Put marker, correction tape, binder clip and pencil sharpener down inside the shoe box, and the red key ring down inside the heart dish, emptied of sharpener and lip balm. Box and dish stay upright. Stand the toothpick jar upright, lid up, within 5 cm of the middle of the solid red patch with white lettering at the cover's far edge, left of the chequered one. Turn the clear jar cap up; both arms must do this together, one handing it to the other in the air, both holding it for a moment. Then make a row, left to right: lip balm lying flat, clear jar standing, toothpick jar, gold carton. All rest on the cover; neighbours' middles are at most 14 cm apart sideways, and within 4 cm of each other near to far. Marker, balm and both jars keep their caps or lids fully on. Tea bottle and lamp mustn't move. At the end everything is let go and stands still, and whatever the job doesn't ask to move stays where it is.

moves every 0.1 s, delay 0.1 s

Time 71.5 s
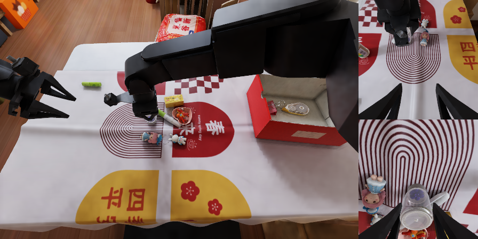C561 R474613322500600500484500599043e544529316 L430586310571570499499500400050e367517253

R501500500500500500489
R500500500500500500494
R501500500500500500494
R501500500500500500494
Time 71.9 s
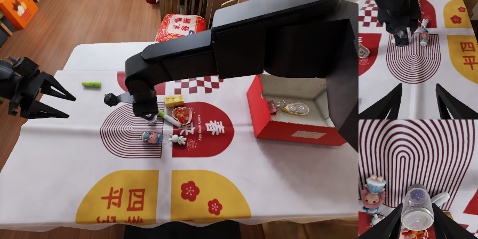C561 R474613322500600500484500599041e544529316 L430586310571570499499500400050e367517253

R501500499500500500505
hold
hold
hold
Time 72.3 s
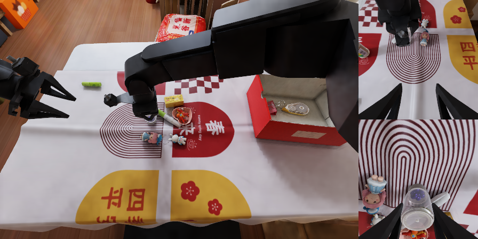C561 R474613322500600500483500599041e544529316 L430586310571570499499500400050e367517253

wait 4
R500489500
R500477500
R502467499500499506500
R505458505503500511500
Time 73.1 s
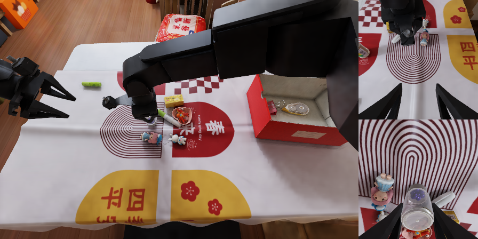C561 R474610319500600499481501598041e546528316 L430586310571570499499500400050e367517253

R514466505503500516500
R515475499503498521500
R519480494503497523500
R519480492503497524500
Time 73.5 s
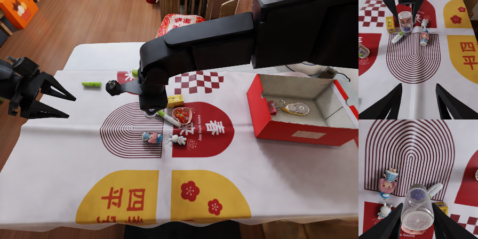C561 R478599320475597504480491598041e562525316 L430586310571570499499500400050e367517253

R519483489501497524500e562521484
R518484489502497524500e559524480
R517483492502498525500 L509498500498499496512
R519483493502498524500 L518496500495498492512
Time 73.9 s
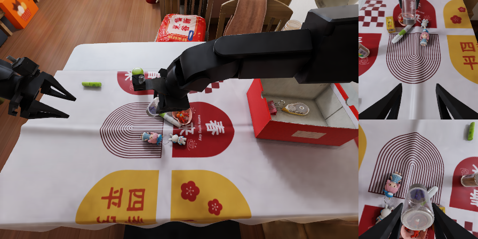C561 R484593316442581506481480596041e585531310 L430585310572569499500499400052e367517254

R519482495503498524500 L531497499491498487507
R520484495502498524500 L542499499488497483500
R520484495502499523500 L549501497486498482500
R520485497503499523500 L548500495486498481500
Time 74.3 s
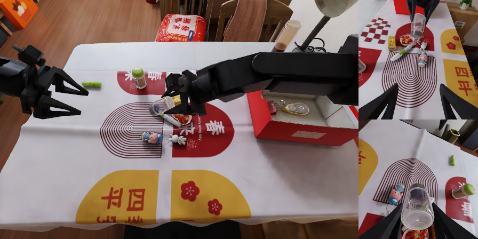C561 R490586313416554504485469594041e603538300 L442581310586551498506486401061e368520258

R520484496503499523500e530520470 L547499496486498481500
R521485498502499523500e527520470 L549498494486498481500
R520485498502499523500 L551497494486498480500
R521487501503501520500 L554495490486499479500
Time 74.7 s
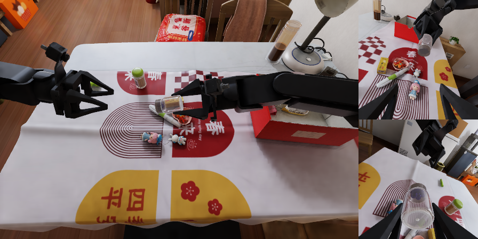C561 R496579308402520500492462592041e613545289 L459578312597524499508465406061e372527266

R518491504502502515500 L559497488488501483500e518534521
R515496506501502509500 L563496487490502485500e520536521
R510499509502502504500 L553493489496503490500
R507501512502503500500 L541491490499504495500
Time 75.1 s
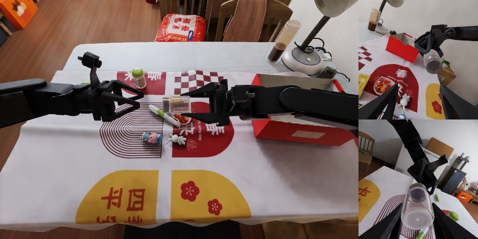C561 R500575305400499497498459591041e617548284 L478579311600503502504450413061e378538273

R506502511501503499500 L523491493501503497500
R506502511501503499500 L513492492501503498500
R506502511500503499500 L509494494500503498500
R506502511501503499500 L508494493500503498500
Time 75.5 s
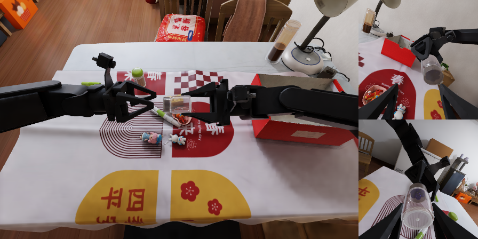C561 R500575306400499498498458591041e617549283 L484578311600501502502450414061e381541276

R505501507 L508495495
R503501504 L508495495
R501500502 L507496495
L504497497
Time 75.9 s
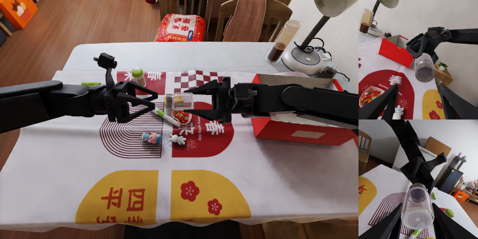C561 R502575308400500500500458591041e618548283 L486577309600500500500450414061e381541276

L501498499
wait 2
L511497498
L521495496
L528493493
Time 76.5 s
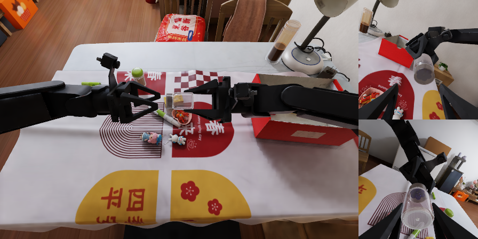C561 R502575308400500500500458591041e618548283 L488577309600501501501450414061e382542277

L528495495
L524497498
L522498499
L512498499
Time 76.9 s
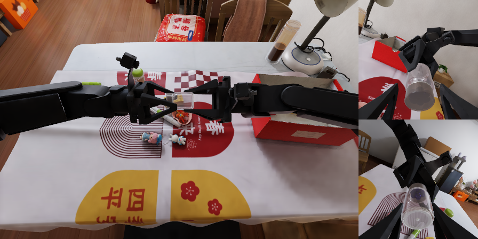C561 R502575308400500500500458591041e618548283 L499576308600500500500450414061e386545281

L504498499
L499500501500500500494
L498500502500499500494
L498501502500499501489
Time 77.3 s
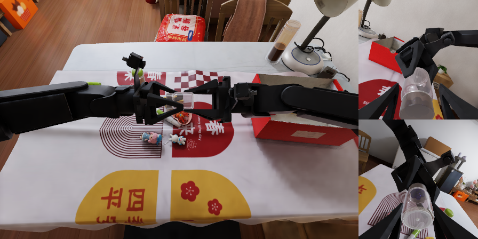C561 R502575308400500500500458591041e618548283 L501575307600499499499450414057e388546283

L498501501500500501489
L498500501500500500489
L499500501500499500489
L499500501500500500489
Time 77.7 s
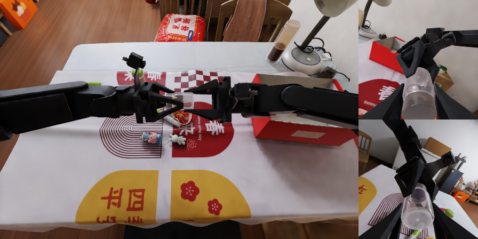C561 R502575308400499500500458591041e618548283 L501575308600500499499450414042e388546283

L499500500500500500489
L499500500500500500494
L499500500500500500494
L499500500500500500494
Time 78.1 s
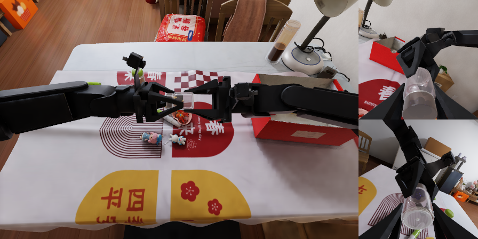C561 R502575308400499500500458591041e618548283 L501575308600500499499450414041e388546283

L499500500500500500505
hold
hold
hold
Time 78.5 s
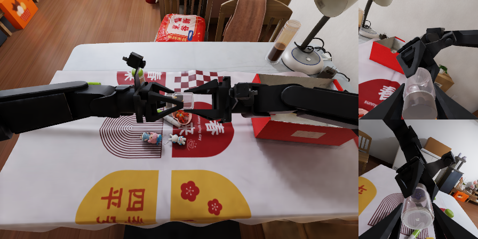C561 R502575308400499500500458591041e618548283 L501575308600500499500450414041e388546283

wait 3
R500501500499500500520
R500501500500500500520
R500500499499499501513 L500501502
R500499498 L501501502
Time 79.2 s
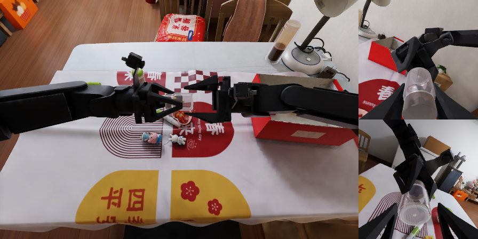C561 R502575309400500501501458591059e618548283 L501575307600499499499450414041e388546283

hold
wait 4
R510500499 L489500501
R521500499 L477501501500500501500
R526504503499503496494 L465508513500497508500
